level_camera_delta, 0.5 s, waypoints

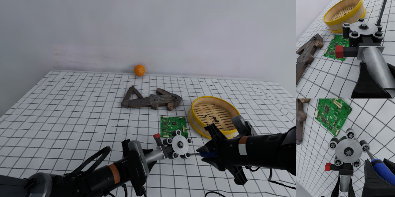R 177 375 178, -31 88 36, 44 47 -77, 20. L 25 423 187, 73 41 54, 36 45 -82, 29. Camera 512, 3 68 74, 100 -4 0

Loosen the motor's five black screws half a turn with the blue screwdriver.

R498503501500501500480 L502499500500500500471
